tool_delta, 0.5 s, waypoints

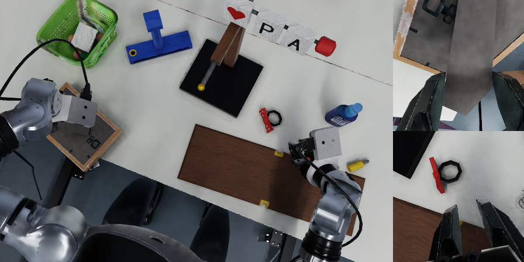R 216 787 124, -29 69 67, 96 18 22, 21. L -300 763 179, -24 97 1, -12 -2 -99, 44. Camera 833, 0 98 19, 100 0 0

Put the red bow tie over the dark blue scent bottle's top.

R508473514513502498499 L499501494501489499491
